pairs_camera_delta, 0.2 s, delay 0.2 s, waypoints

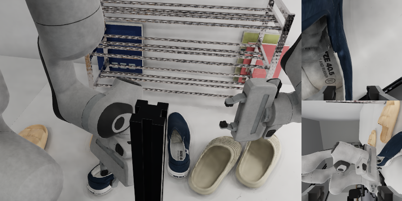R 201 36 697, -99 9 -11, 0 77 64, 66. L -118 217 742, -23 94 27, 63 35 -69, 39. Camera 704, 0 -77 -64

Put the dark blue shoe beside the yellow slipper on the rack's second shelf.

R: position x=+0 y=+0 z=-1 rotation rx=+0.1 ry=+0.5 rz=-0.6 grip=-1 | L: position x=+3 y=+7 z=+15 rotation rx=-0.2 ry=+0.0 rz=+0.5 grip=+1
